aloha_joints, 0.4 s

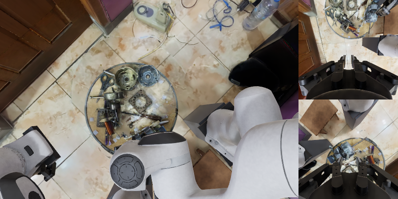R joints 64 -25 -4 -163 -2 138 -124, 170 53 194, -1 0 -100, 63 78 -1, 40. L joints -1 -40 0 -153 -1 112 44, 328 240 322, -2 -1 -100, -100 1 2, 17. Camera 237 -54 982, 4 -3 -100, -64 -77 0
[-0.019, -0.697, -0.004, -2.675, -0.016, 1.953, 0.776, 0.20, 1.123, -0.434, -0.074, -2.841, -0.032, 2.402, -2.169, 0.47]

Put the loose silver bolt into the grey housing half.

[-0.019, -0.697, -0.004, -2.675, -0.016, 1.953, 0.776, 0.20, 0.981, -0.520, -0.126, -2.809, -0.096, 2.308, -2.100, 0.47]
